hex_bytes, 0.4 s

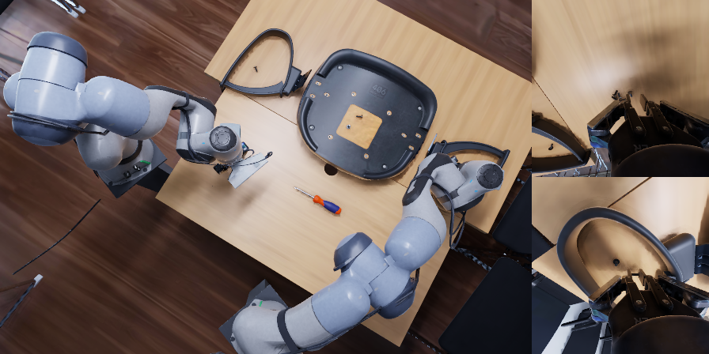R 682 1319 210, 22 96 17, -54 -3 84, 23. L -114 1290 245, 0 100 0, -75 0 -66, 28. Camera 1347, 0 99 15, 100 0 0

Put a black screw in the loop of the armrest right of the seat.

8117FE8247EF80780896E80080B934800800800AFF
